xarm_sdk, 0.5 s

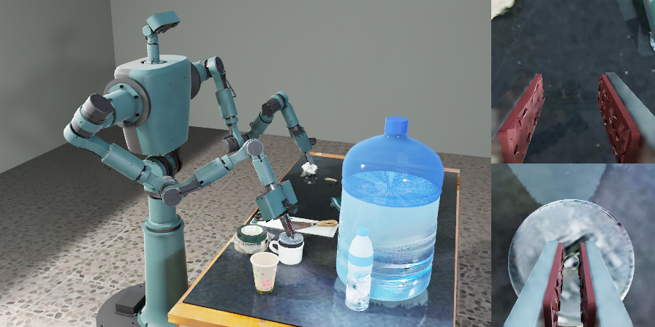R 555 -203 95, 45 -10 -88, -21 -98 1, 7. L 481 335 139, 38 20 -91, 48 -88 1, 28. Camera 948 -1674 871, -32 88 -34, 94 34 0
right.set_servo_cartesian([555.1, -202.9, 94.8, 179.6, -27.8, -12.1])
right.set_gripper_position(71)
left.set_servo_cartesian([481.2, 335.4, 139.1, 179.7, -25.2, 28.8])
left.set_gripper_position(272)

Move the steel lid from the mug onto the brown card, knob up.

right.set_servo_cartesian([555.7, -202.8, 125.6, 179.6, -27.5, -12.0])
right.set_gripper_position(0)
left.set_servo_cartesian([481.3, 335.3, 139.3, 179.6, -25.2, 28.8])
left.set_gripper_position(276)
